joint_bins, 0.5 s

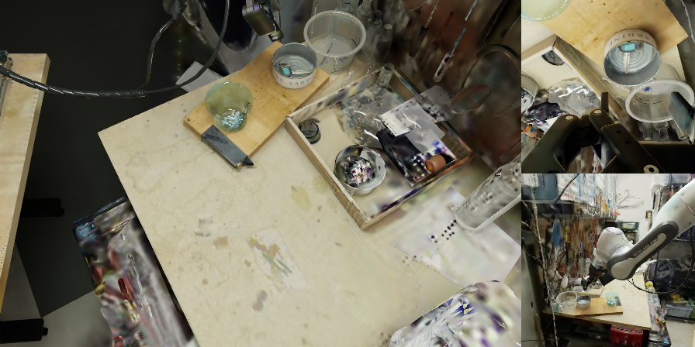R joints 13 8 -4 -125 -14 161 23, 652 104 157, 44 -1 -90, 3 100 0, 60. Camera 583 -431 673, 4 45 -89, 100 -7 1

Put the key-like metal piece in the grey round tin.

done
